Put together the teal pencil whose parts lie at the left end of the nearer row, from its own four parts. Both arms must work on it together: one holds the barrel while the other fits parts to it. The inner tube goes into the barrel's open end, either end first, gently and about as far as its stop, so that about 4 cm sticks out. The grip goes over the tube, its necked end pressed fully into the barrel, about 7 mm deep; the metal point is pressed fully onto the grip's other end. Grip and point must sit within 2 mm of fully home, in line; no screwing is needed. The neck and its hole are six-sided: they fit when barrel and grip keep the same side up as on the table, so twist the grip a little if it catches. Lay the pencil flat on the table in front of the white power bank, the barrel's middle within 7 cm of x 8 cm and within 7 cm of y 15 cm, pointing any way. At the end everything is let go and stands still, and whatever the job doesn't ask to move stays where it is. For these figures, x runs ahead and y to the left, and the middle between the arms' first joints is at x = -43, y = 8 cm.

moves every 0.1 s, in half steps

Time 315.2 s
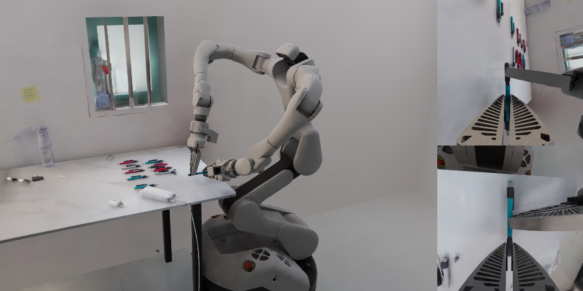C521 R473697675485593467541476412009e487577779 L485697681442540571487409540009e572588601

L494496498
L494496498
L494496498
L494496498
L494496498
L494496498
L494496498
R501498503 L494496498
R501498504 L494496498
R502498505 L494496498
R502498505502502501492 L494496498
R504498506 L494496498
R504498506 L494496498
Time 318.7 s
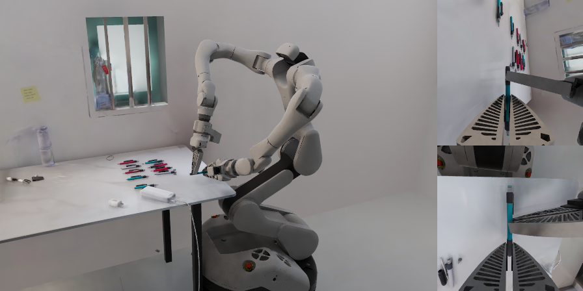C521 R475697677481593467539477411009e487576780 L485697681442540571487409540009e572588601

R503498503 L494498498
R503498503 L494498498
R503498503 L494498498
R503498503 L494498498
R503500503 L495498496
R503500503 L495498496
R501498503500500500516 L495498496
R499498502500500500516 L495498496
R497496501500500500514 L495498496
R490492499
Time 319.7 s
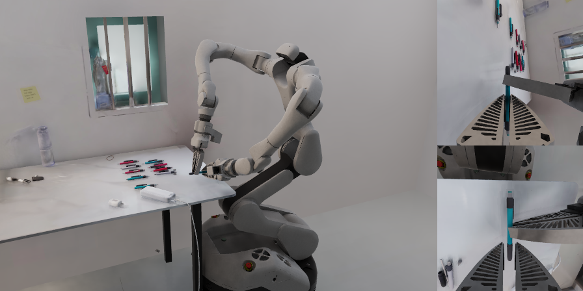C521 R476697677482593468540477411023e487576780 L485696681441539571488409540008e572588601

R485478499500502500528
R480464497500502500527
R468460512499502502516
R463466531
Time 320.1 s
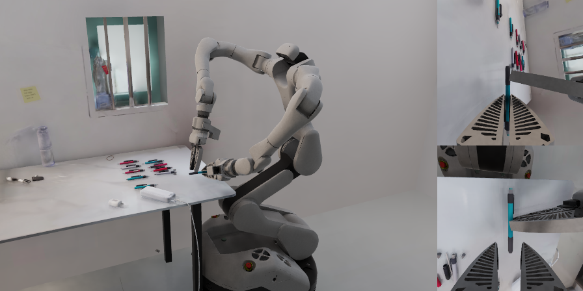C521 R473693679483593468539477411048e487574782 L485696681441539571488409540008e572588601

R457478548502504501500
R452486551502506501500
R445498542507518498500e502508518
R444508531512526496500e495518490
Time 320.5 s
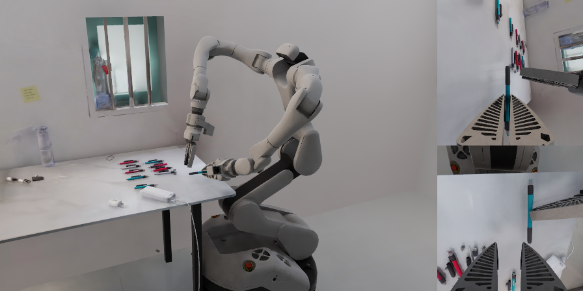C521 R465692688482595474532480407049e488573786 L485696681441539571488409540008e572588601

R450520527515530495500
R453524526517530493500
R454520522515528495500
R462518518512522496500
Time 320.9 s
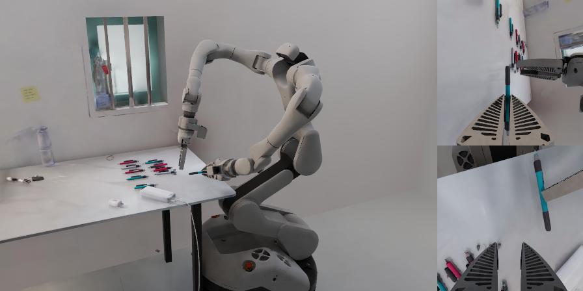C521 R457696693482598488512490401049e487577780 L485696681441539571488409540008e572588601

R469514516510518495500
R480506508507512498500
R483506507505510498500
R483506507505510498500
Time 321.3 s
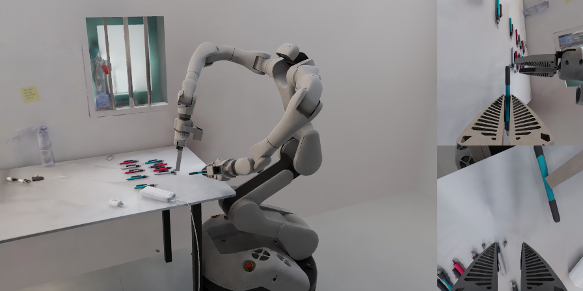C521 R453698696484599494503495400049e486580776 L485696681441539571488409540008e572588601

R483504507505510498500
R488504504505508498500
R488502504503508499500
R488502504503508499500
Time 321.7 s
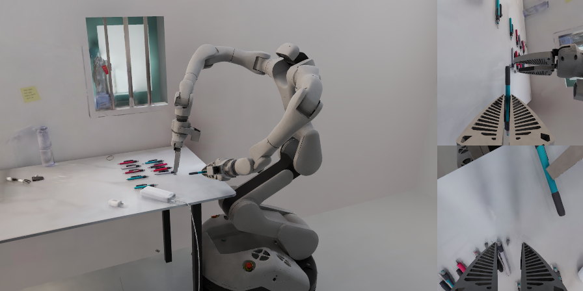C521 R451700697485599498498498400049e486582773 L485696681441539571488409540008e573588601

R485502505504508499500
R486502503504506499500
R494500500
hold
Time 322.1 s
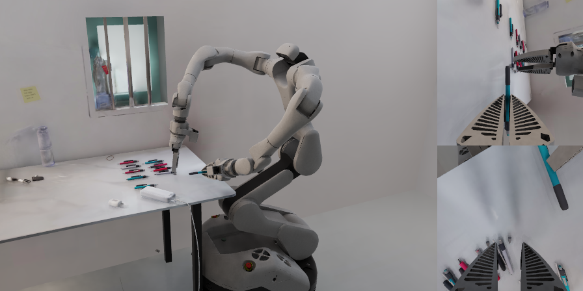C521 R450700698486599501495500400049e486583772 L485696681441539571488409540008e573588601

hold
R496496499
R496496501
R497498501
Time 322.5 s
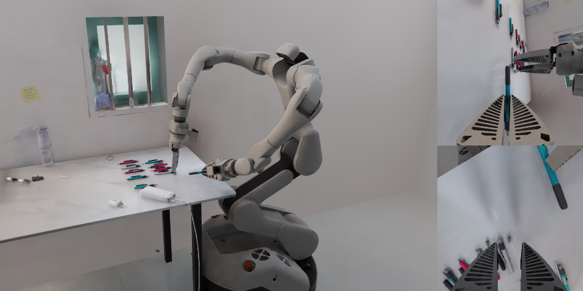C521 R449700698486599501495500400049e486583771 L485696681441539571488409540008e573588601

hold
hold
R498506499498500499468
R500514500498500499468
R498518499500498500484
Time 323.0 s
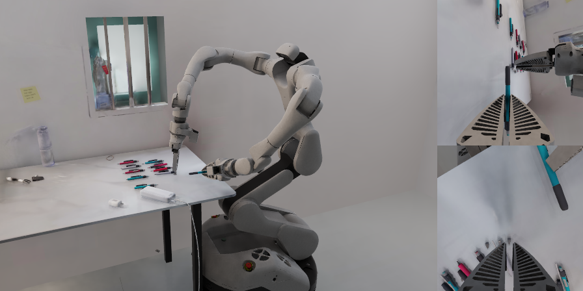C521 R450701698486599500495499400014e486584772 L485696681441539571488409540008e573588601

R496520501
R498518499
R500514500
R497512501
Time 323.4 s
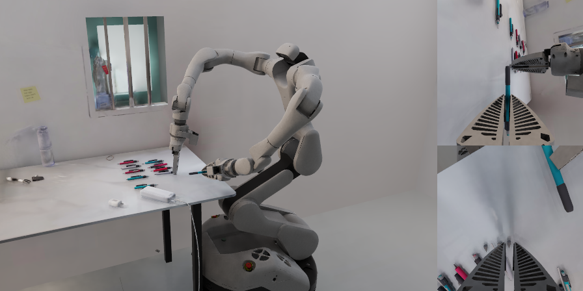C521 R450704697487599500496500400015e486586771 L485696681441539571488409540008e573588601

R496514501
R496514501
R496512501
R494510500
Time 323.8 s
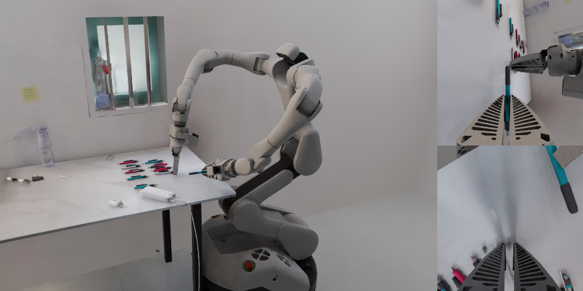C521 R450706697487599500496500400015e486587770 L485696681441539571488409540008e573588601

R494508500
R495506502
R495504502
R496504501
R496504501
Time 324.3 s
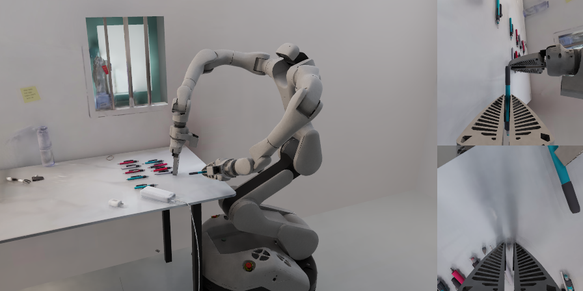C521 R450707698487599500496500400015e486587770 L485696681441539571488409540008e573588601

R496502501
hold
hold
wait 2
R500500500499500502495
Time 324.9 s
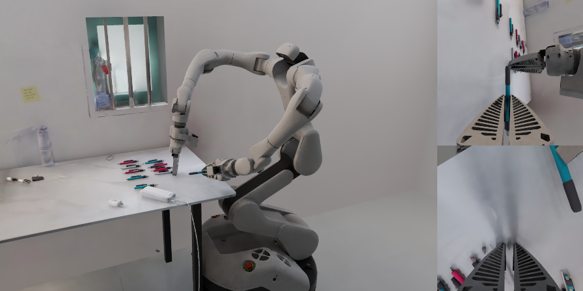C521 R449707697486599500496500400015e486587770 L485696681441539571488409540008e573588601

R500500500499500502495
R499500502500500500495
R499500502501500498495
R499500502500500500495
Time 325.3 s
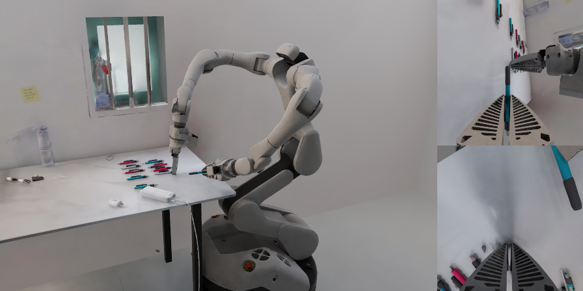C521 R449707698485599500496500400005e486587770 L485696681441539571488409540008e573588601

R504500499500500500495
hold
hold
hold
R502500501501498498508
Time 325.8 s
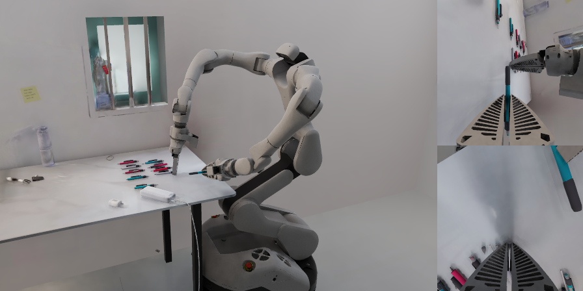C521 R449707697485599500496500400004e486587770 L485696681441539571488409540008e573588601

hold
hold
hold
hold
R501480496500498500490
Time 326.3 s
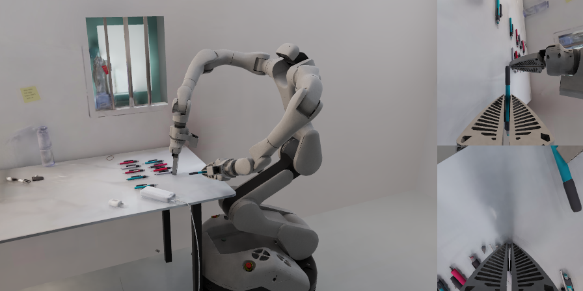C521 R449707698486599500496500400004e486587770 L485696681441539571488409540008e573588601

R505462491499496502496
R511454470498488506496
R515460452497482509496
R522470440497474514496
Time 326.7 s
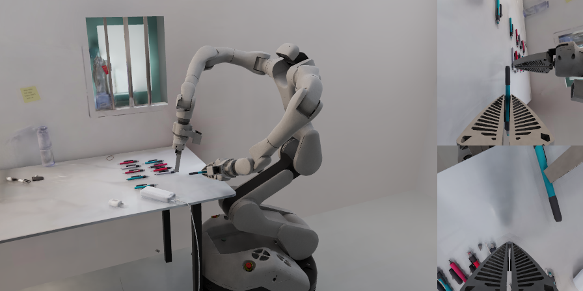C521 R453701692482598498506500400004e487583769 L485696681441539571488409540008e573588601

R525474430496468516496
R518482451496480511496
R517482453497482509496
R516482448496478511496
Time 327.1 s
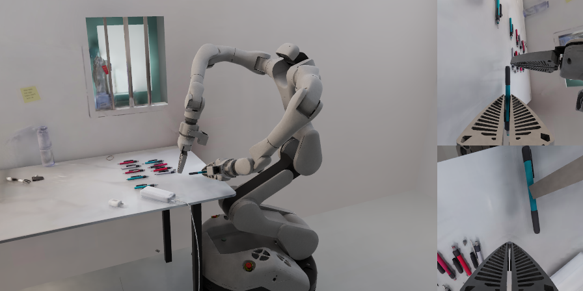C521 R457698683476597494522499402004e487580765 L485696681441539571488409540008e573588601

R517484453497480509496e503500486
R513486462497484508496e501502490
R515492471499486508496
R516494472498486506496
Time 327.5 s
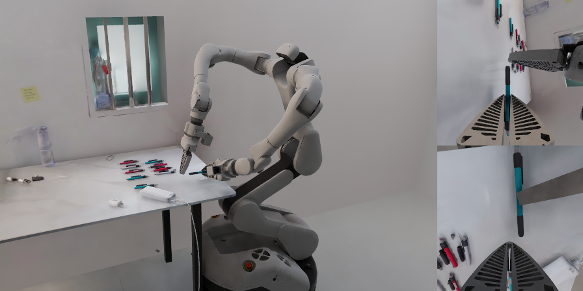C521 R461697676472595490532500405004e488580762 L485696681441539571488409540008e573588601

R512492472498490506496
R506488477498492506496
R508490484499494504496
R507492487499494504496
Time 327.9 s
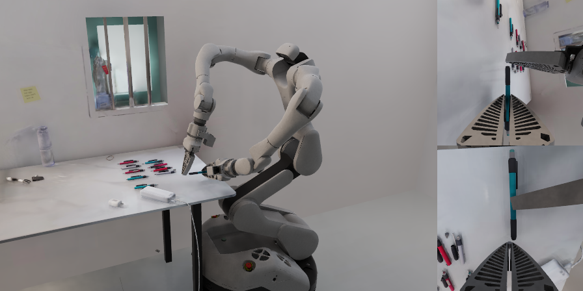C521 R463697674470595488537500407004e488579761 L485696681441539571488409540008e573588601

R506492489497494503496
R508492490
R507492492499498504496
R503492492
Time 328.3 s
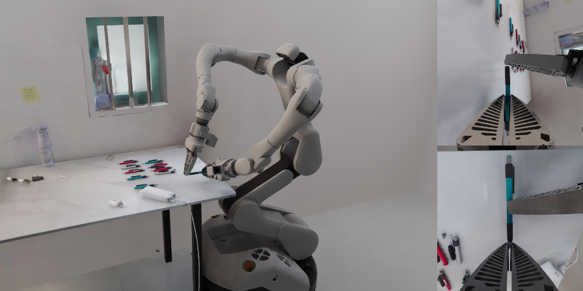C521 R465696673470594487539500408004e488579761 L485696681441539571487409540008e573588601

R499494496
R497494497
R497494497
R497494497
R497494497
R497494497
R497496497
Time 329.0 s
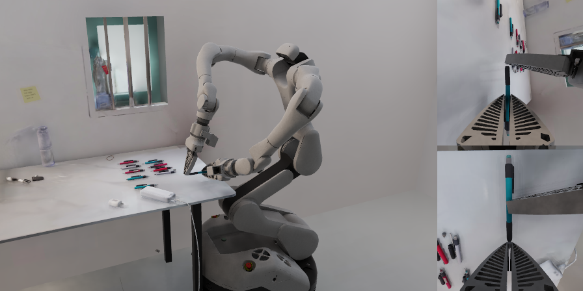C521 R465696672469594487539500408004e488578760 L485696681441539571487409540008e573588601

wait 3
R502500501
R503502503
R507502505
R507502505
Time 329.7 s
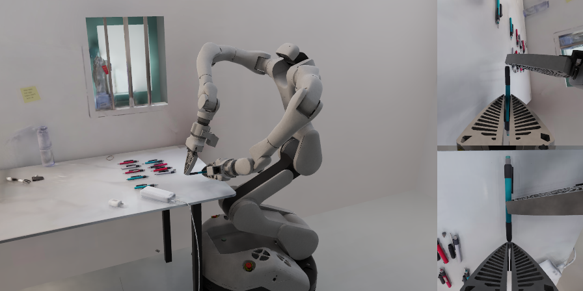C521 R466696672468594486539500408004e488578760 L485696681441539571487409540008e573588601

R507502505
R507502505
R504502506
R506504506
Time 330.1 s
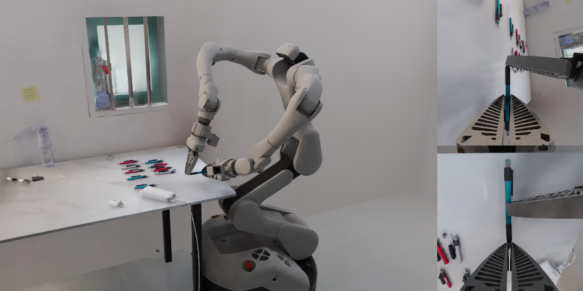C521 R466695672468594486539500408004e488578761 L485696681441539571487409540008e573588601

R506504506
R508504507
R506504506
R504504506
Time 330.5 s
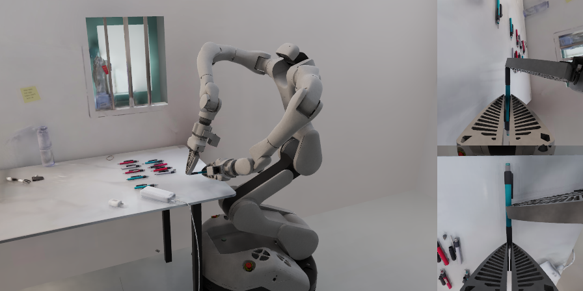C521 R467696673468594486539500408004e488578761 L485696680441539571487409540008e573588601

R504504506
R504504506
R504504506
R504504506
R504504506
R503504503
R503504503
R503504503
R503502503
R504502501
hold
R502502501501498498516
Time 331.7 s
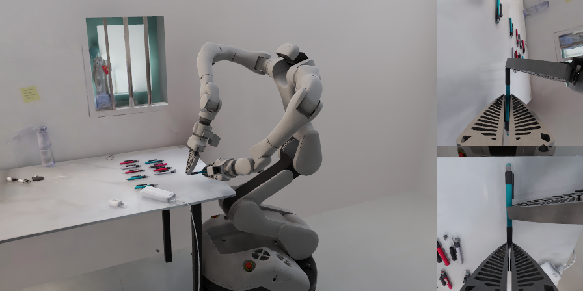C521 R467696673468594486539500408005e488578761 L485696681441539571487409540008e573588601

R500502500501498498516
R498500499500500500513
R493496495
R481484493498502499523
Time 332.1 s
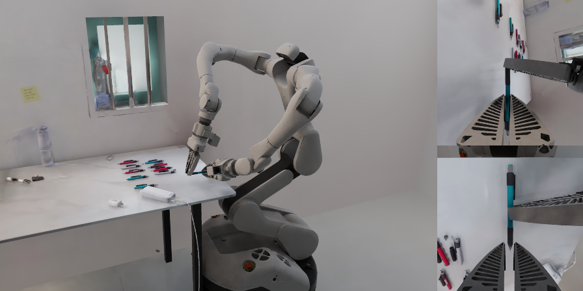C521 R467696674469594487540500408022e488577762 L485696681441539571487409540008e573588601

R471472492498500499522
R459458509497500501513 L498500499
R454454528 L498500499496500499493
R463466527
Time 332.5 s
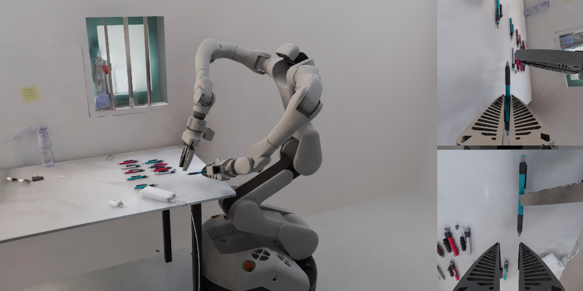C521 R461689677469594487540500408038e488574766 L484696680441540570487410541008e573587601

R466476535 L496502499491500495493
R464478549 L493506495486500493493
R458474557 L490498499482500491493
R471480534e498500542 L496498501487500493493
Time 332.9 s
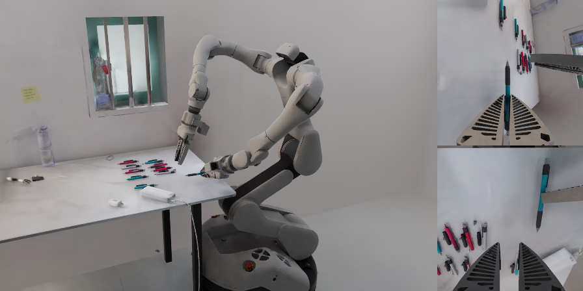C521 R454686687469594486540500408038e488570776 L483697679443549566483415549008e573583601

R472484537e499506544 L494496500487500493493
R470492555 L493504495483500489493
R465492568 L492500497478502490493
R476488536 L496498505486504493493
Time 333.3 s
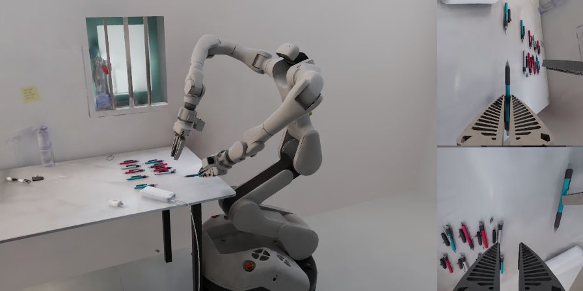C521 R449684697469594487540500408038e488570785 L481698678445559559478422558008e573578602

R475486536 L494496504486502493493
R469488551 L493502502480502491493e490478505
R461484562 L489498502477504492493e484476509
R473486539 L497500503486502493493
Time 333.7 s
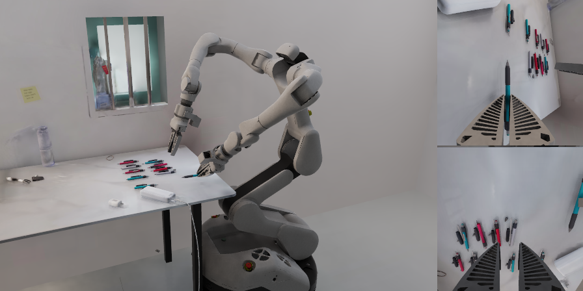C521 R444683707469594487540500408038e490569793 L479698677449569551473431567008e570574603

R476488532e507510534 L493500502480502491493
R476490538e508512537 L487502495469502485493
R483496530 L489498502478504490493
R492500510 L490498503477504492493
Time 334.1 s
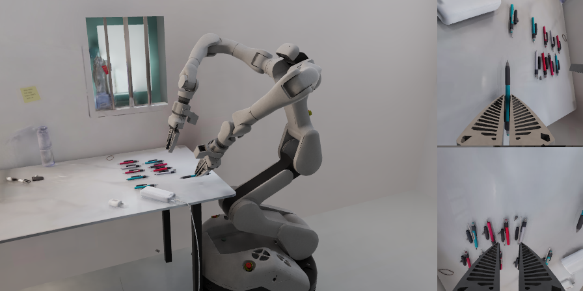C521 R441682713469594486540500408038e491571799 L477699676455580540468444576008e564568607

R494496498 L489504494469502487493
R494496498 L482500496465504485493
R494496498 L485502495464504483493e440480549
R494496498 L484504492464502483493e439492552
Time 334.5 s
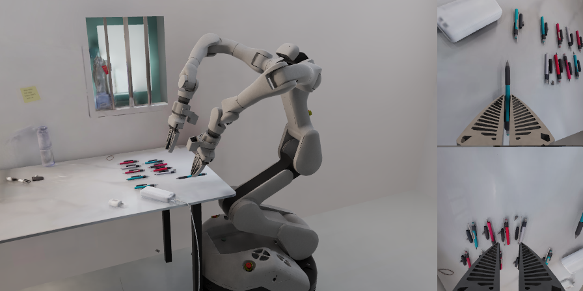C521 R441681713469594486540500408038e491571799 L472698674464591520463466586008e553563615

R494498498 L496514494464502481493
R496498499 L500510500477504487493
L495506502482504491493e468508531
L497510497480502491493e468514531
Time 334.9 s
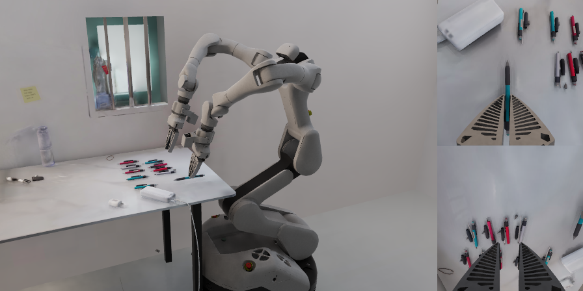C521 R441681713469594486540500408038e491571799 L470699672471596505461483591008e545563623

L504514499484502490493
L506512502491502495493
L504512501
L504514501
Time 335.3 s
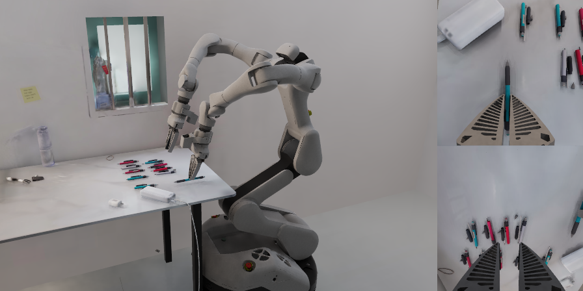C521 R441681713469594486540500408038e491570799 L470702672474597501461489591008e542564627

L503514499
L504508499
L504504499
hold
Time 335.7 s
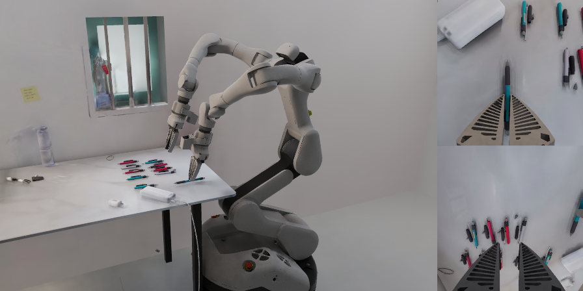C521 R441681713469594486540500408038e491570799 L470703672474597501461489591008e541565627

hold
hold
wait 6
L500506500
L500512500
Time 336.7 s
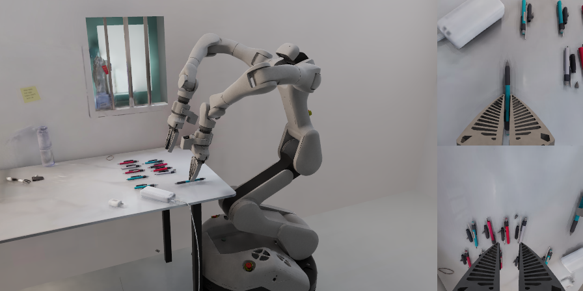C521 R441681713469594486540500408038e491570799 L471704672474597500461490592008e541565627

L502512501
L499510502
L497506501
L497506501
